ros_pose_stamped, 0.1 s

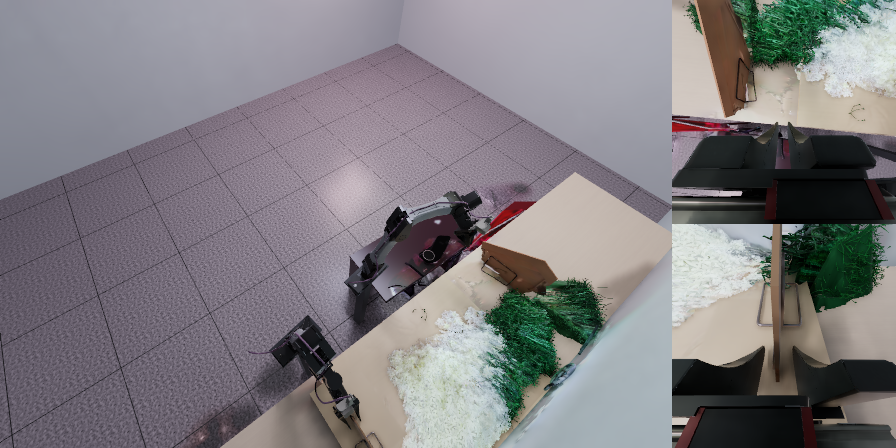R 387 -265 25, 96 -18 -20, -19 -98 1, 44. L 275 566 246, 81 -4 -58, -4 -100 1, 14. Camera 378 -354 1431, -41 40 -82, 70 72 0
right_pose: {position: {x: 0.3871, y: -0.2651, z: 0.0253}, orientation: {x: 0.771, y: -0.069, z: 0.630, w: 0.062}}
right_gripper: {position: 0.0436}
left_pose: {position: {x: 0.2755, y: 0.5657, z: 0.2460}, orientation: {x: 0.889, y: -0.015, z: 0.457, w: 0.014}}
left_gripper: {position: 0.0140}

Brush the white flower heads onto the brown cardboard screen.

right_pose: {position: {x: 0.3864, y: -0.2645, z: 0.0289}, orientation: {x: 0.767, y: -0.070, z: 0.635, w: 0.061}}
right_gripper: {position: 0.0446}
left_pose: {position: {x: 0.2754, y: 0.5656, z: 0.2457}, orientation: {x: 0.889, y: -0.015, z: 0.457, w: 0.014}}
left_gripper: {position: 0.0139}
